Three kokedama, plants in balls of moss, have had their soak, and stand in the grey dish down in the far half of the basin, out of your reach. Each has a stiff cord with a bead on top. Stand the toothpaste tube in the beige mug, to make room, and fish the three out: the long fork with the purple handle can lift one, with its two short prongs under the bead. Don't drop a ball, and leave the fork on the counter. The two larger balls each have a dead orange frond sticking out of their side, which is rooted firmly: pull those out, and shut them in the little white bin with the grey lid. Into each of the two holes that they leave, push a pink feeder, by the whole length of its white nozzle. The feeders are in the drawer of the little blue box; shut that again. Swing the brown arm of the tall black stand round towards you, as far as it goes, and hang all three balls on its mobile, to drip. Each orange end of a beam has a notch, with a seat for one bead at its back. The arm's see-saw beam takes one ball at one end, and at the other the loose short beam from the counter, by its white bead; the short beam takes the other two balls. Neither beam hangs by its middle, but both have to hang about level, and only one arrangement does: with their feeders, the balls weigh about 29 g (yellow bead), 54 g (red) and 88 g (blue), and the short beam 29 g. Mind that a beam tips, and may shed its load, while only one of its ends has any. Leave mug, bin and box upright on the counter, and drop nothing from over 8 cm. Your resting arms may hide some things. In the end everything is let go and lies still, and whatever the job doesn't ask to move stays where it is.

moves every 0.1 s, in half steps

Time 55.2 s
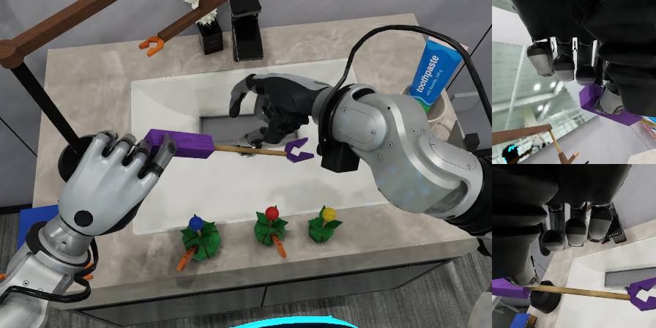C564 R497605310438577484526500403031e564592276 L472602302538539584554417514021e431586231

L498492502
hold
hold
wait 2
R484516496502502500500
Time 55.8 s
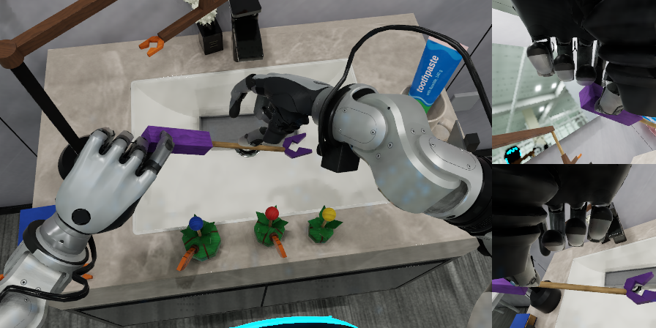C564 R497605310438577484526501403031e563593276 L471601302537538585554417514021e431586230

R469534493504504500500
R467542491
R478538496
R488524499
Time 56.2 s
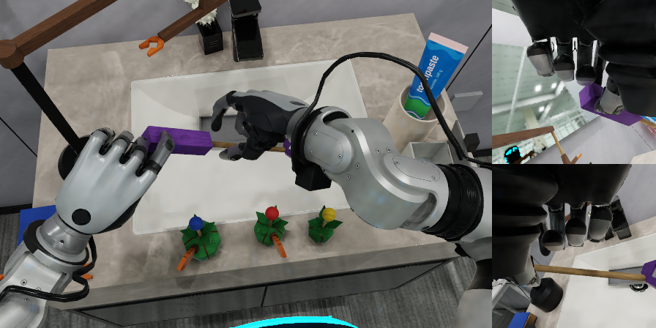C564 R491611308438577486525503403031e560596278 L471601302537538585554417514021e431586230

R494516499
R500510500
R502508500
R502506500
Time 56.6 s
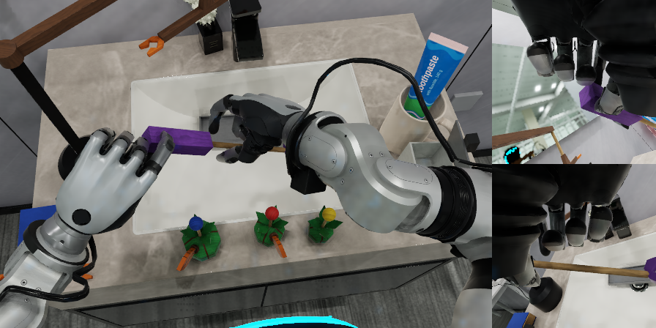C564 R491612308438577487525503403031e559597279 L471601302537538585554417514021e431586230

R502506500
R500506500500500500466
R500504500500500500466
R500502500500500500490
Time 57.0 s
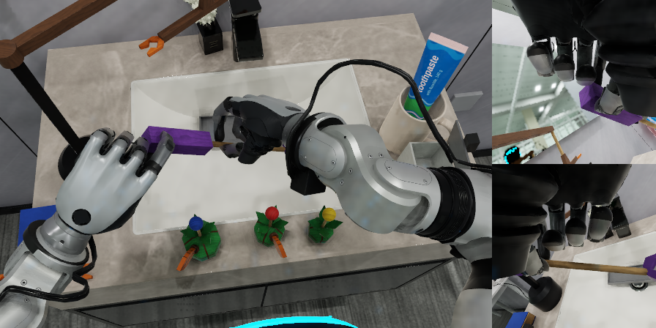C564 R491613308438577486525503403006e559597279 L471601302537538585554417514021e431586230

hold
hold
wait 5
L500500500500500500525
L500500500500500500525
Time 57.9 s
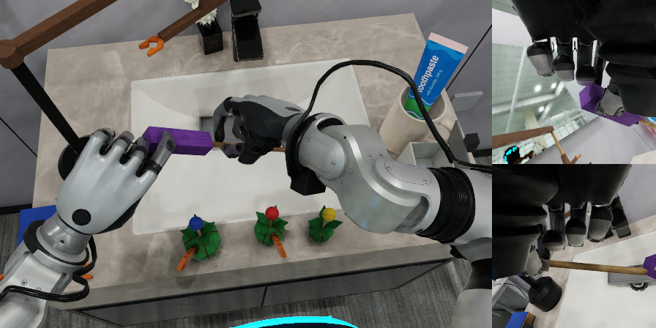C564 R491613308438577486525503403006e559597279 L471601302537538585554417514030e431586230

L500500502500500500517
hold
hold
hold
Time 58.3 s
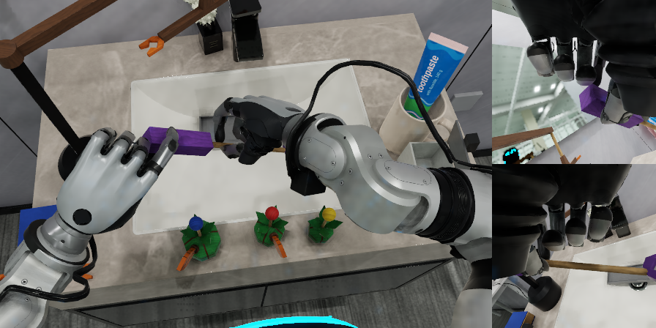C564 R491613308438577486525502403006e559597279 L472601302538538585554417513039e431587229

hold
L490494481
L484484462
L484482444
L496492439493508507500
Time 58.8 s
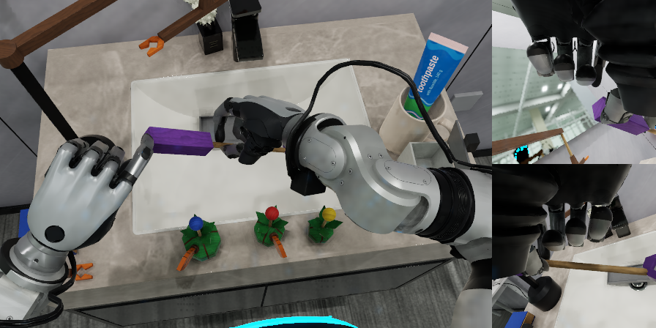C564 R491613308438577486525502403006e560598278 L466598297536536586550415515039e428599219

R521514492498498496497 L494510459487498509500
R544530484495498489497 L488532481481488508500
R584554468492496483497 L470566499467470507496
R605568454490494479497 L451590505455456503500
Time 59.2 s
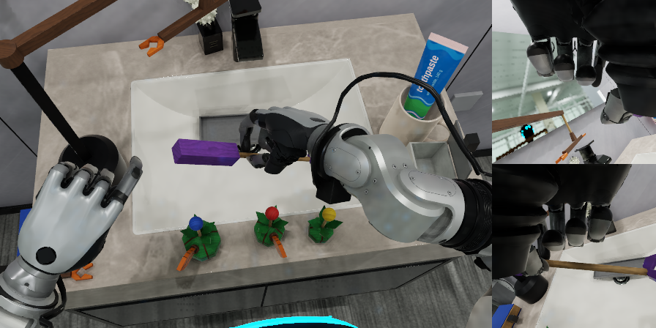C564 R502620306444581485523498403006e568598273 L461605293525550583549420533039e429606212

R626574449490494477497 L439604508447446503500
R626568445494490477497 L437612508443442502500
R628562449498490478497 L433618509441440502500
R627558455502490478497 L431620507439438502500
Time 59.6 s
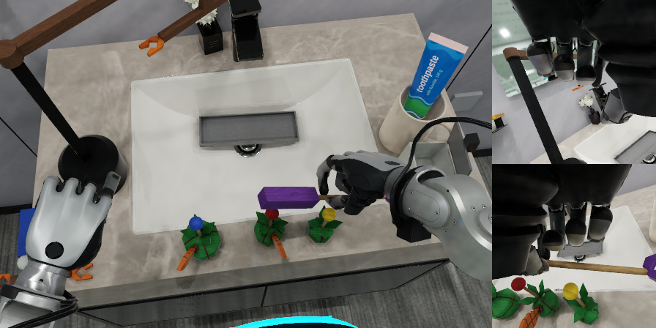C564 R529634298457588480521488403006e584594255 L450623294497575566532438572039e429606213

R624552463506490481497 L429622507439438502495
R624552468508492483497 L425628502438436500495
R625552481512494481497 L424636496436436497500
R630562487512500481497 L427646486434438497500
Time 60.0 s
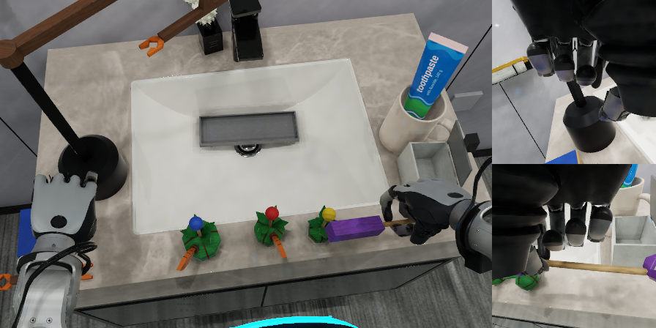C564 R552644293471594484521490403006e585582242 L439640296480591535500464593034e428608225

R621568498514506477497 L446620482445456502500
R612570507515512473497 L457584486459468506500
R576562520517514474497 L473542491477484506500
R553556528517516474497 L488516497491494505500
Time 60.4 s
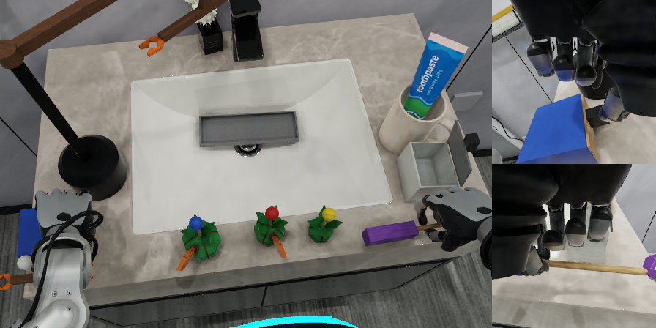C564 R567654296483598496517499401006e587586242 L433653294476597510482486597034e430615231

R532548521512514479497 L496500498
R521546512505510486497 L502494502
R512548501501504492497 L502494502
R511554495 L502494502
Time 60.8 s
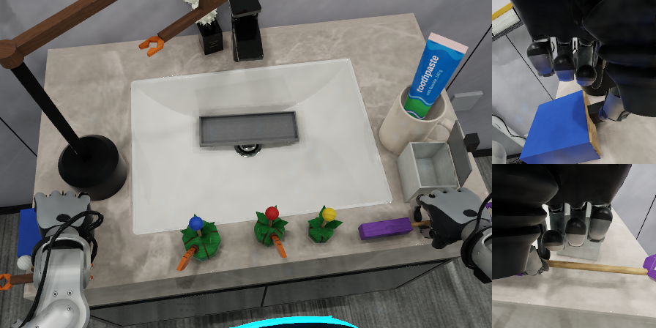C564 R568662299488599502514504401006e588594243 L433653294475596509482486597034e430615231

R513538491496502496497 L502494502
R513522491494502497497 L502496502
R511508491496502498529
R507508491496502500529
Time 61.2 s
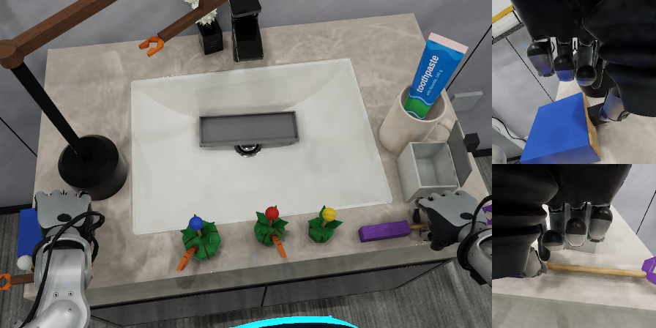C564 R569665300490599503513504401018e589598243 L433653294474596510483486597034e430615231

R505508488496502500519
R505508488
R505506490
R503504494
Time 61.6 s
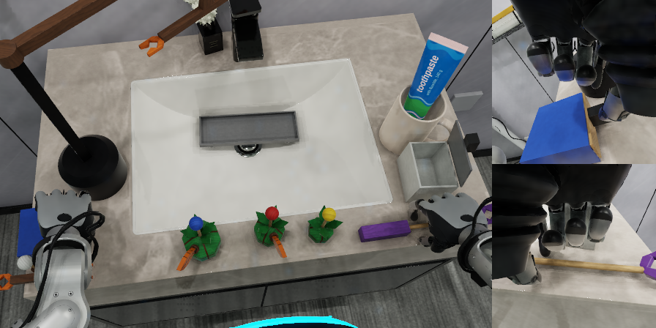C564 R569665299490600502513503401027e589597243 L433653294474596510483485597034e430615231

R503504494
R500502496
hold
hold
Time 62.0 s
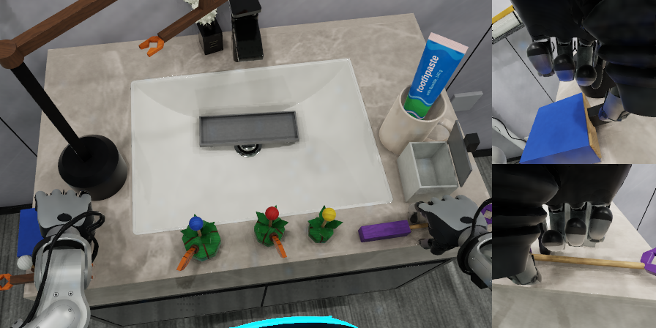C564 R569666298490599501513502401027e589597243 L433653294474596510483485597034e430615231

hold
hold
L496520502
L490540503498502500500
L488548503
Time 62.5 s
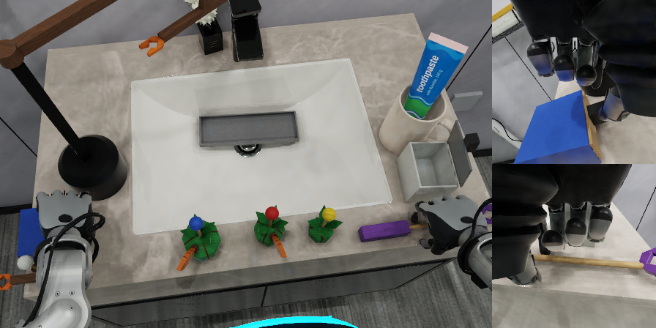C564 R569666298490599501513502401027e589597243 L432656295474596511483484597034e430617231

L490544499
L496532498
L498524496
L500516496
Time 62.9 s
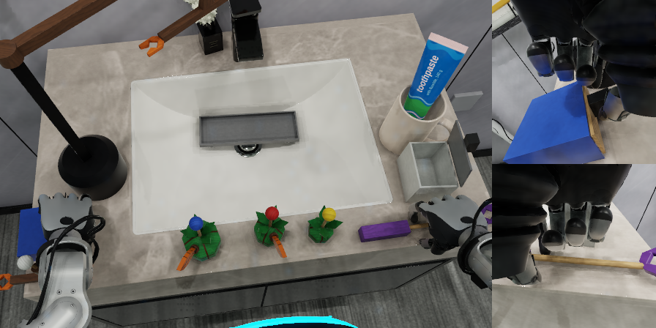C564 R569666298490599501513502401027e589597243 L430660296473596511484484597034e431618231

L503514494
L503510494
L503510494
L503510494496500496475
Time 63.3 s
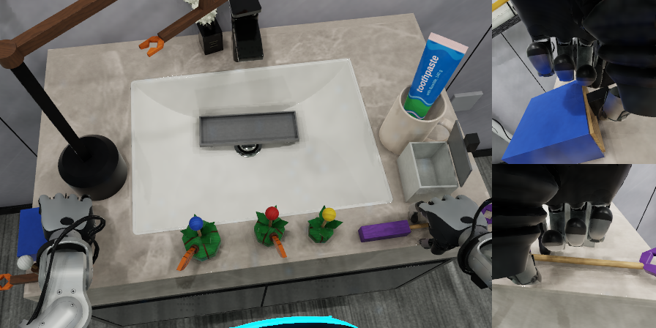C564 R569666298490599501513502401027e589597243 L430660295473596511484485598026e431619231

L503508494496500496475
L502506496498498498492
L500504498
L500504498
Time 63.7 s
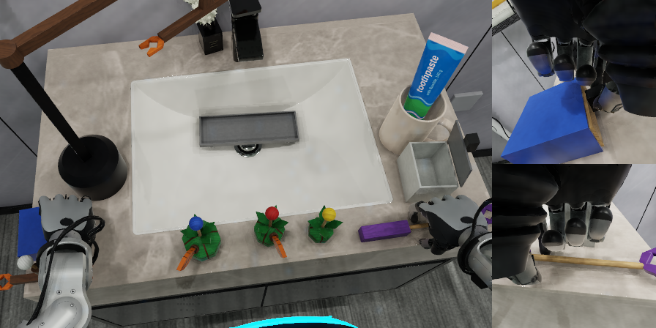C564 R569666298490599501513502401027e589597243 L430660295474596511483485597014e431619231

L502504496
L514508499498500498504
L528510501
L550510505
